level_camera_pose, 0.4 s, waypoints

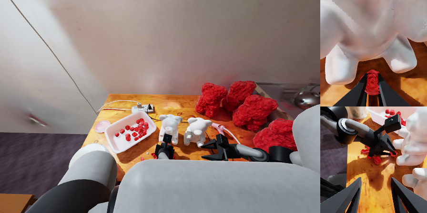R 205 502 193, -85 50 16, 19 0 98, 44. L 49 644 294, 25 57 78, 95 1 -31, 14. Base. Camera 661, 1 72 69, 100 -1 0
R551626298415550516519500598044 L512661323525557578595501469014 B500500500

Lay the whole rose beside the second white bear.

L513661323525557578595501469010
